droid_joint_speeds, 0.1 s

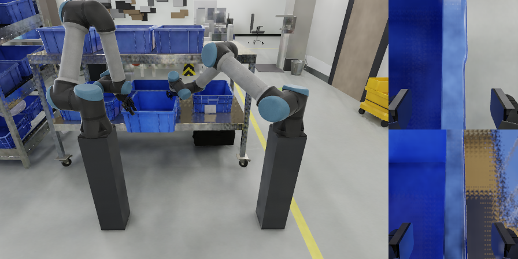R joints -139 -25 67 -165 -116 34, 643 123 170, 65 0 -76, -1 -100 -1, 60. L joints -195 -60 140 -178 -118 74, 401 394 165, 0 -49 -87, -100 1 0, 60. Camera -1045 -3 758, 89 -1 -45, -1 -100 0

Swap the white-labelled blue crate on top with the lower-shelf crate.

[0.00, 0.01, -0.03, 0.06, 0.00, -0.02, 0.30, -0.01, 0.04, 0.01, -0.06, 0.02, -0.02, 0.30]
